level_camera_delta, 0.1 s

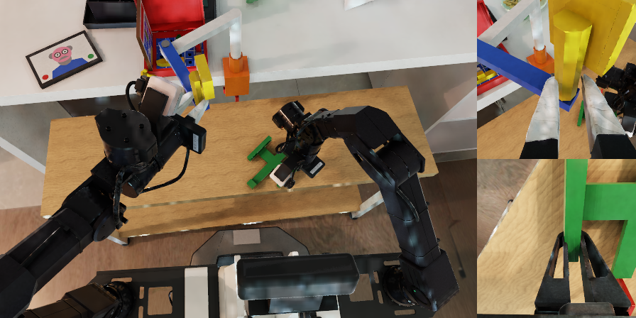R 166 866 332, -3 100 -1, -71 -1 71, 12. L -69 480 307, 46 24 86, 88 1 -47, 20. Camera 705, 0 93 38, 100 0 0

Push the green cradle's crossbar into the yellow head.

R500479500500500500488 L500500500500500500480
